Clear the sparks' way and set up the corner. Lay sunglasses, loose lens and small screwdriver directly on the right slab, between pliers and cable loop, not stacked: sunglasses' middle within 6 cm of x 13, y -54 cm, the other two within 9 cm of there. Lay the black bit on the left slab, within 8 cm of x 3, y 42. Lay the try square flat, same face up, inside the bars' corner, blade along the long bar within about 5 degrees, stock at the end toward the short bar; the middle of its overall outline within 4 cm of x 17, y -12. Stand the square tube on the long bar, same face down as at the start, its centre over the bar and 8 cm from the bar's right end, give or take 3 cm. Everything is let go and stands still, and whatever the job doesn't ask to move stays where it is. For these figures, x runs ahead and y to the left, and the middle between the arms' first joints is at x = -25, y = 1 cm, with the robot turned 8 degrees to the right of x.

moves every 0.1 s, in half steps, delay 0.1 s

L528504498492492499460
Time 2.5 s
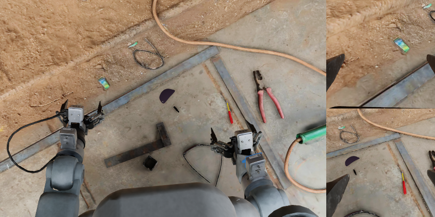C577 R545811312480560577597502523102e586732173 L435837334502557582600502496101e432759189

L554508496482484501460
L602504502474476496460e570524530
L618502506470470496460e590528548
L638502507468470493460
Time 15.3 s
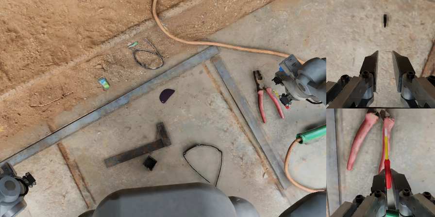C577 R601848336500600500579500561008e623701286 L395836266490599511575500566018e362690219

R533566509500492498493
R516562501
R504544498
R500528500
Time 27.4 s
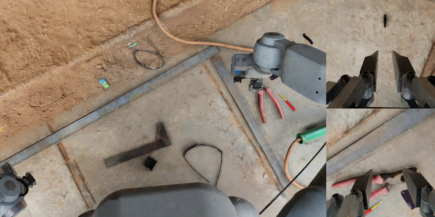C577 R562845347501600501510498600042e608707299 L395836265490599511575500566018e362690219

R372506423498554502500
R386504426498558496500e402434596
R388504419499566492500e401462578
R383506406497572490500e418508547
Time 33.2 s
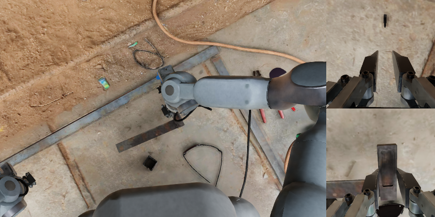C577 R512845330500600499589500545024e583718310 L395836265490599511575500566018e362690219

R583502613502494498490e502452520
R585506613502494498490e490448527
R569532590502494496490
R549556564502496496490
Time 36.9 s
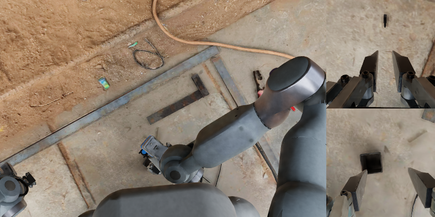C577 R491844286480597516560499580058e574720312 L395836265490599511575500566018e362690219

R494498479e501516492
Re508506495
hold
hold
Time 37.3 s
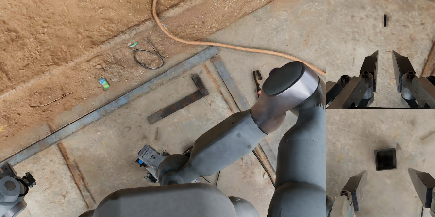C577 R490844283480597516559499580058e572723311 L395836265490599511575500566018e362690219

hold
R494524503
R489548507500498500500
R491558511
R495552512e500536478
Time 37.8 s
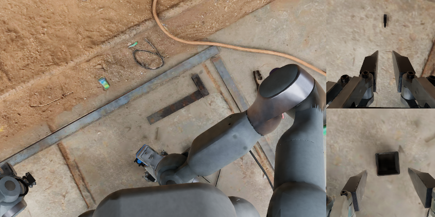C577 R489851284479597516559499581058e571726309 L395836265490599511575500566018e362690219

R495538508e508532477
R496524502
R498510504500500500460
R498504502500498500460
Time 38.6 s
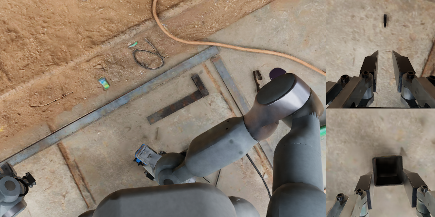C577 R488856285480597516558499581036e571730307 L395836265490599511575500566018e362690219

R498484502
R498466502
R496438502e534484501
R496422500e540480501
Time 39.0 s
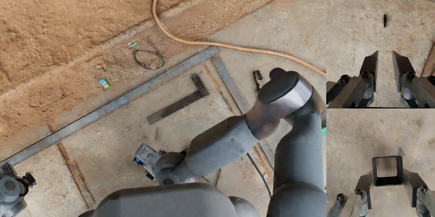C577 R489850285481597516558498581036e572728307 L395836265490599511575500566018e362690219

R492446497
R492478497
hold
hold
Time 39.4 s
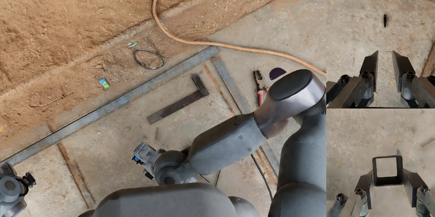C577 R488844285480597516558499581036e577725308 L395836265490599511575500566018e362690219

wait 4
R512494529500504500490
R523488558500508500490
R540484602502512500490
R546486620502514502490
R555492637502518500490e559462495
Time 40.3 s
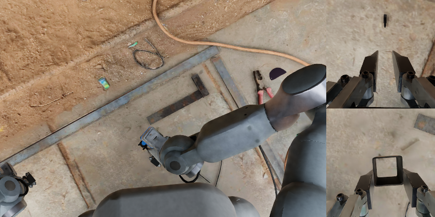C577 R495841301480597516564500577036e584720308 L395836265490599511575500566018e362690219

R555496635502518498490e549470492
R553498635502520500490
R553498635502518500490
R557500637502518498490
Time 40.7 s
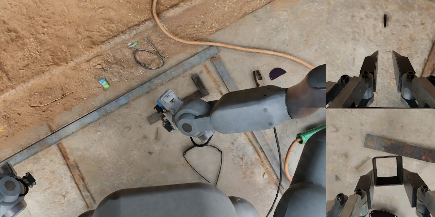C577 R506841326482597518572501569036e592713308 L395836265490599511575500566018e362690219

R557500637502518498490
R559498637502518500490
R561498637504520500490
R561500639504520498490
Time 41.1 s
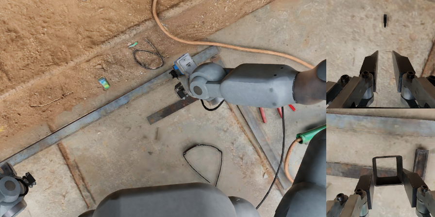C577 R517841351485597520580500560036e592709309 L395836265490599511575500566018e362690219

R559500635502518498490
R547518616502514498490
R542536600502514498490e448514518
R524556550500508498490e449524514
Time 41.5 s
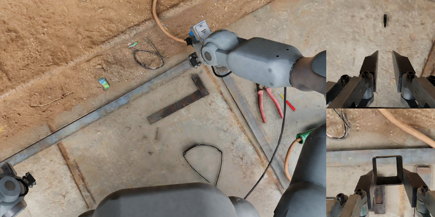C577 R525844373487597522586500551036e588710311 L395836265490599511575500566018e362690219

R514562521
R506552500
R502534498
R504514504502500500519
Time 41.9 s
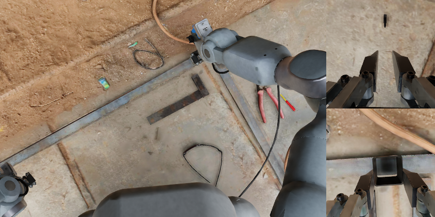C577 R527853376488597522587499550036e581715312 L395836265490599511575500566018e362690219

R500506502502500500519
R500502500500500500517
R500502500500500500506
hold
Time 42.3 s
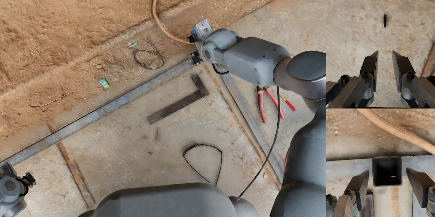C577 R527854376488597523587499550053e581715312 L395836265490599511575500566018e362690219

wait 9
R500466500
R500432500
R501418466498482500500
R496424425494464498500
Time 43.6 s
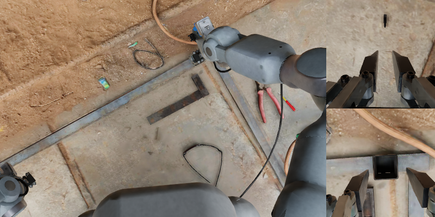C577 R528844375488597522585499553053e586709312 L395836265490599511575500566018e362690219

R500466378489452493477
R499498361489444491477e515450507
R504518348489440489483e499458510
R508516352491440487495
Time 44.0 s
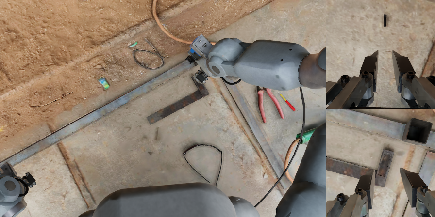C577 R528842349488599511558498581032e591699313 L395836265490599511575500566018e362690219

R504514352491442487500
R502514352491442487500
R506516352493442487500
R506516354495442488500e442490525
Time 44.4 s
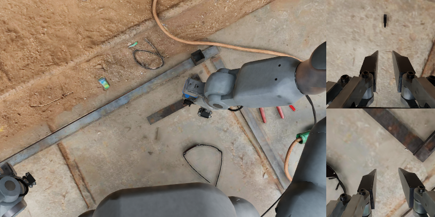C577 R529845321494600503520498598031e586695316 L395836265490599511575500566018e362690219

R506512376497452488500e432490527
R506508400499460490500
R506504448498478494500
R504502478498492498500e484498505
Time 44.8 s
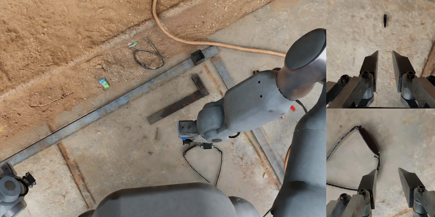C577 R530847301500600500493500600031e577695319 L395836265490599511575500566018e362690219

hold
R502498504
hold
hold
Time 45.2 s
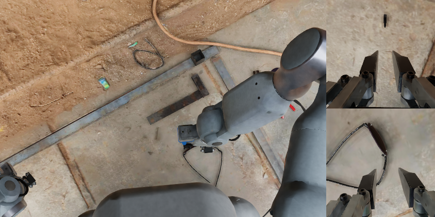C577 R530847301500600501492499600031e575696320 L395836265490599511575500566018e362690219

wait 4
R500528500
R500556500
R502564498
R504558500e468540497
R504542502e472526500
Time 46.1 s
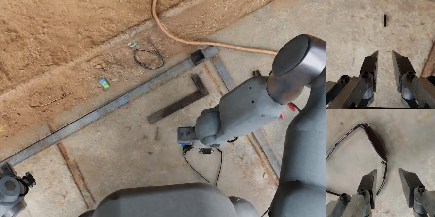C577 R530858301500600501492499600031e572702319 L395836265490599511575500566018e362690219

R504528502
R504514500500500498469
R500506498500500500469
R502502500500500500479
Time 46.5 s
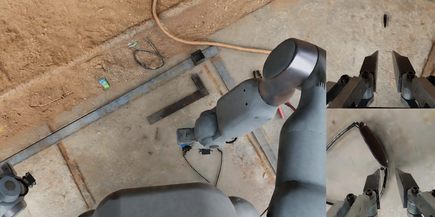C577 R530861301500600501492499600004e569705319 L395836265490599511575500566018e362690219

hold
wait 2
R502484500
R502466500
R500440500
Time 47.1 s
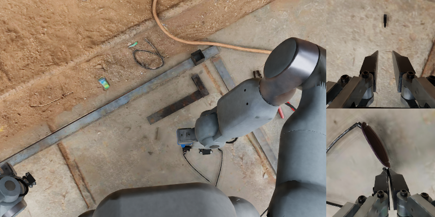C577 R530858301500600501492499600004e570702319 L395836265490599511575500566018e362690219

R498424500
R496448500
R496480500e496478504
Re492494503
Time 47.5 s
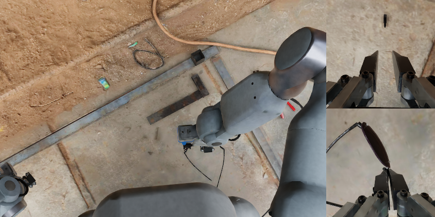C577 R530849301500600501492499600004e573695321 L395836265490599511575500566018e362690219

hold
hold
hold
R524492520500496500497
R551486540500494500497
